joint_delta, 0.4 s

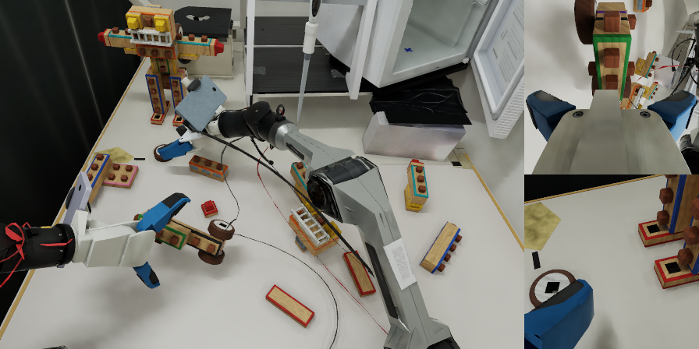R joints 26 141 -119 64 32 59, 535 165 64, 34 80 -50, 92 -40 -2, 75. L joints 6 53 -25 -53 52 124, 219 106 119, 47 -64 -61, 53 -34 78, 29. Camera -136 -16 705, 66 -5 -75, -3 -100 5

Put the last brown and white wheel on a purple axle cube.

R505498508506484484501 L500500500500500500471
